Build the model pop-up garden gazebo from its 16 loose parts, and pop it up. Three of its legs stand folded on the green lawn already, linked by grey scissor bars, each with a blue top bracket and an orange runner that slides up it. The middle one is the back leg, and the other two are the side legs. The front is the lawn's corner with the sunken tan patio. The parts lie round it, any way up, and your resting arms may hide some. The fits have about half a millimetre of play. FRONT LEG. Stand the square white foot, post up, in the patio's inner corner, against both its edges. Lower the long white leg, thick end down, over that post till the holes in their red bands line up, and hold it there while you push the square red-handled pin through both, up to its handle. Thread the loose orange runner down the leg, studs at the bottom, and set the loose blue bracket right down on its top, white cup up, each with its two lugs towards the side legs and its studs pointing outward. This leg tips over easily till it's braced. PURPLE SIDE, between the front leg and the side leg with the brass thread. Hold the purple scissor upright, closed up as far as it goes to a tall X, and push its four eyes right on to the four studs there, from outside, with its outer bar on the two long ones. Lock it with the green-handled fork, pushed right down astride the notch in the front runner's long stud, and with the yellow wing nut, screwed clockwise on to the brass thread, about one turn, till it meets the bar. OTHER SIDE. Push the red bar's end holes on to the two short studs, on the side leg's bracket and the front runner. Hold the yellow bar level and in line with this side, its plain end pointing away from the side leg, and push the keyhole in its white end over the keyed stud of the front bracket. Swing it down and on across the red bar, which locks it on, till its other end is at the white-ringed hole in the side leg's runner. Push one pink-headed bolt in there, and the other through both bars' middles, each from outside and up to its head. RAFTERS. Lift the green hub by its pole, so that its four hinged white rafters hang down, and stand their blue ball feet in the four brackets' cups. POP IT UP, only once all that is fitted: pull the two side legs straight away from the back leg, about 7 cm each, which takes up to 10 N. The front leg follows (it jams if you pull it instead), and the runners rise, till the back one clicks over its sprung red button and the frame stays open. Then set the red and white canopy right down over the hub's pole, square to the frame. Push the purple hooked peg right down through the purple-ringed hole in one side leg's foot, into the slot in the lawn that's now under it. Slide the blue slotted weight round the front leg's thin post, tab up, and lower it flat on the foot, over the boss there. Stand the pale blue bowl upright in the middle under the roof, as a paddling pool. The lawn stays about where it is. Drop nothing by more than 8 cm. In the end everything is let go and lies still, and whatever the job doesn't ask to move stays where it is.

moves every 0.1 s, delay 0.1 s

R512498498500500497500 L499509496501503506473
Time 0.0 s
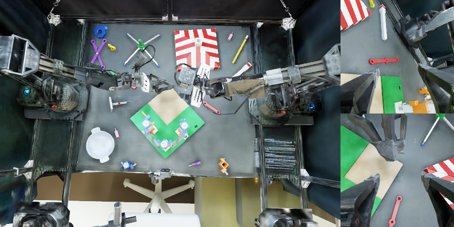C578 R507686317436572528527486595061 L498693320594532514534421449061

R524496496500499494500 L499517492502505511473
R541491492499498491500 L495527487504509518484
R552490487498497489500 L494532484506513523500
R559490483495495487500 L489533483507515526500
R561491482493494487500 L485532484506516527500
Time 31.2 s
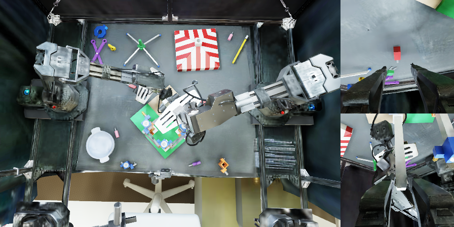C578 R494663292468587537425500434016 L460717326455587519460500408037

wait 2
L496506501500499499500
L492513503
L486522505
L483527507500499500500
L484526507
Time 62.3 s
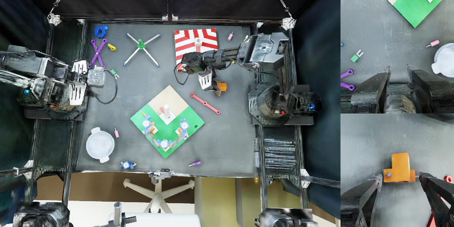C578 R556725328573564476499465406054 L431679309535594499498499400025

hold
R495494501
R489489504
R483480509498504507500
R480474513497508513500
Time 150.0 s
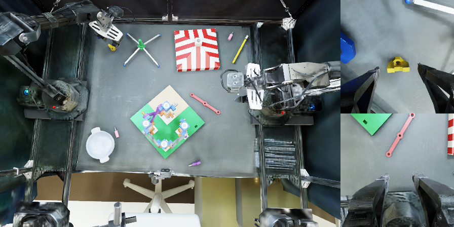C578 R557680305467594502503499600033 L426723380502600503586500449060

L497513494
L496508494
L496505494
L496504494
L497503495
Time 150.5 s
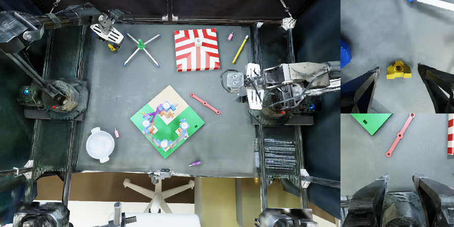C578 R557680305467594502503499600033 L425727380501600502586500449060

L499501497
L499501498
hold
hold
L500500499500500500460
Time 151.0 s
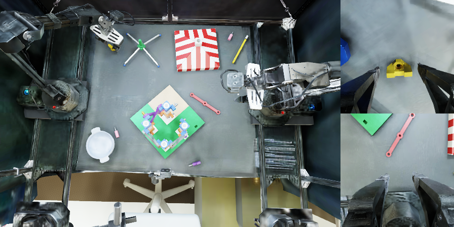C578 R557680305467594502503499600033 L425728379501600501586500449060

L500500499500500500460
L501499501500500500460
L501499501500500500464
L500500500500500500464
L501500501500500500464
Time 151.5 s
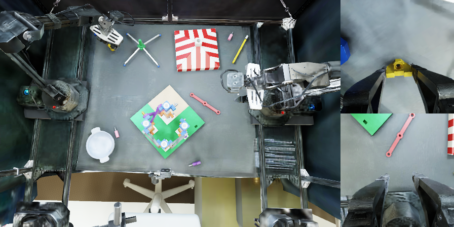C578 R557680305467594502503499600033 L424728379501600501586500449037

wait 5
L501492501
L501485500
L505471493508499497490
L510458488516498494490
L514460477522498488490
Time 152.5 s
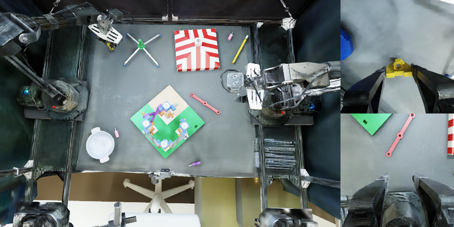C578 R557680305467594502503499600033 L425722378501600505587501451037

L517469469525499483490
L518477467524500477490
L518480466521501474490
L517482466516501471490
L518484465512503470490
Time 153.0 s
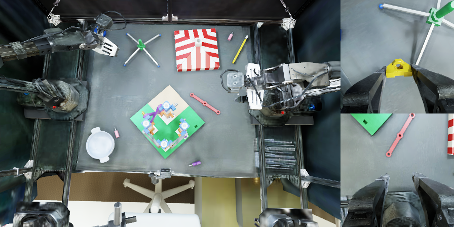C578 R557680305467594502503499600033 L433709365531587538588489454037

L518484465506504469490
L519484464503505468490
L518484463497504468490
L518484461494506469490
L518484460489507471490
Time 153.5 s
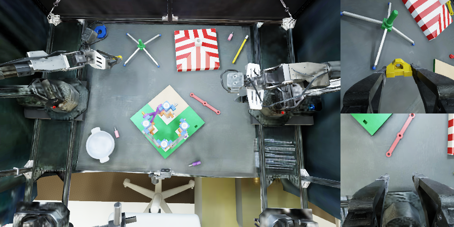C578 R557680305467594502503499600033 L441700350570559541571450451037

L518484460484508473490
L518485459481511477490
L516487459480513480490
L515488461477514484490
L514489462474514487490
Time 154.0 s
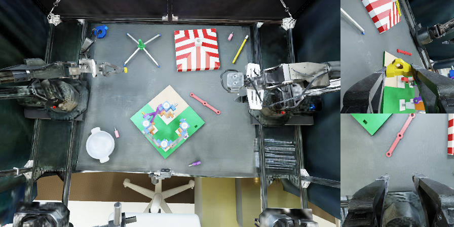C578 R557680305467594502503499600033 L450691333593534517537414464037

L513489464473514491490
L514488466473515493490
L515486469472516495490
L515485472472516496490
L513485473473517498490
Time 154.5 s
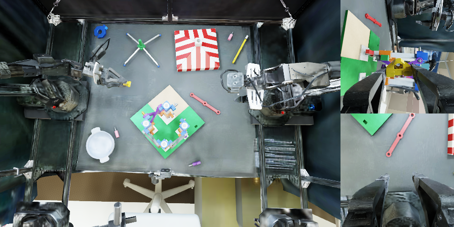C578 R557680305467594502503499600033 L456685316596522482522403499037

L513486474473518500490
L512486476474519502490
L512486476474520503490
L511486476475521504490
L511487474477523505490
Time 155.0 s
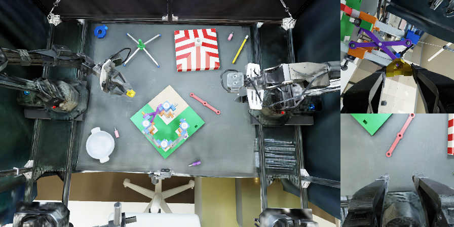C578 R557680305467594502503499600033 L461680305585511449531411533037

L513489473481521504490
L516491472484518504490
L514494476490512502490
L512496482495506500490
L508497492
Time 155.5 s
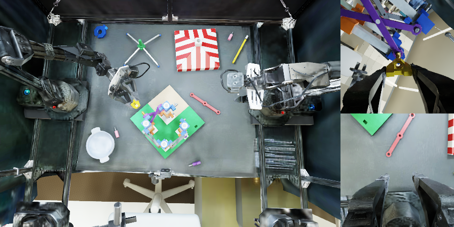C578 R557680305467594502503499600033 L467676293568502427547423542037

L504497497
L503498500
L502499500
L501498500
L501499500
